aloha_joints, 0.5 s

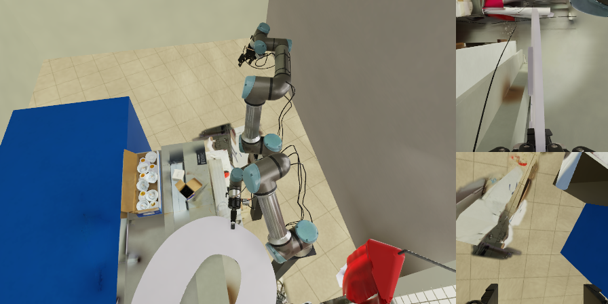R joints -19 -83 85 -95 -70 -40, 37 -881 337, 32 -15 -94, 89 40 24, 87. L joints 17 -52 112 -64 -56 -87, 341 131 51, 28 96 -6, 3 5 100, 10. Camera 471 607 1543, -12 -55 -83, -98 21 0
[0.305, -0.901, 1.949, -1.119, -0.984, -1.512, 0.11, -0.327, -1.443, 1.476, -1.652, -1.214, -0.698, 0.99]

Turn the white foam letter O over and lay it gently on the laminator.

[0.363, -0.961, 1.884, -1.045, -0.958, -1.465, 0.00, -0.327, -1.443, 1.476, -1.652, -1.214, -0.698, 1.00]
